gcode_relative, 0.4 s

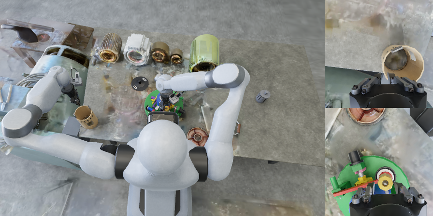R 422 -23 163, 4 -3 -100, -67 74 -5, 45. L 424 530 182, 0 0 -100, -97 -24 0, 16. Camera -170 2 1291, 46 0 -89, 2 -100 1

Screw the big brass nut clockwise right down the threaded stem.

T1 G91 G1 X0.2 Y0.5 Z0.3 A0.0 B0.2 C0.6 S0.0
